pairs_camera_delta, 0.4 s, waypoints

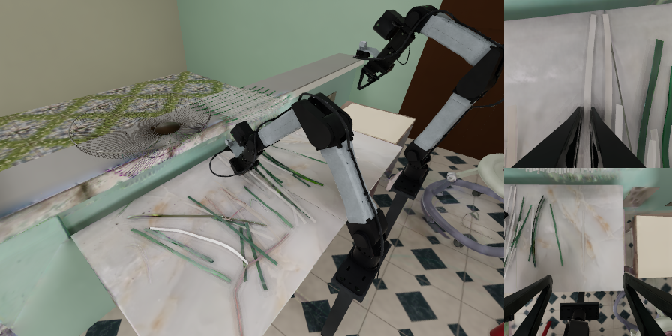R 429 -322 926, -33 54 78, 66 -46 60, 98. L -56 14 975, -36 42 83, 76 -39 52, 15. Camera 617, 0 -79 -61

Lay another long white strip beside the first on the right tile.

R: position x=+0 y=+0 z=+0 | L: position x=+4 y=+11 z=+2 rotation rx=-1.5 ry=+1.0 rz=-0.9 grip=-11
